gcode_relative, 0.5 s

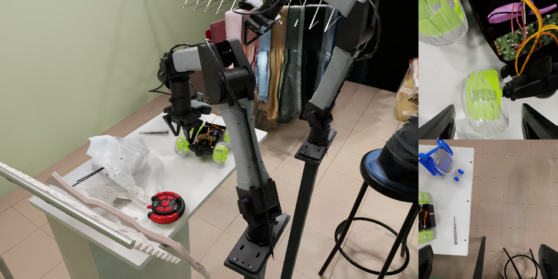R 280 -273 299, 46 1 -89, 2 -100 0, 98. L 347 47 68, -3 1 -100, -97 23 3, 63. Camera -177 752 670, 43 -70 -58, -85 -52 0

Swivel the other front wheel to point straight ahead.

T2 G91 G1 X0.0 Y0.2 Z0.3 A-0.2 B0.2 C0.1 S51.7
